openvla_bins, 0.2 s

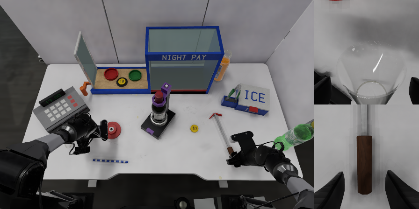R 324 211 796, -5 25 97, 97 -21 11, 46. L -312 142 827, -37 35 86, 12 94 -33, 87. Camera 855, -1 -47 -88

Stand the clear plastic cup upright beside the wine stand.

128 128 128 128 128 128 118 124 132 139 128 128 128 226
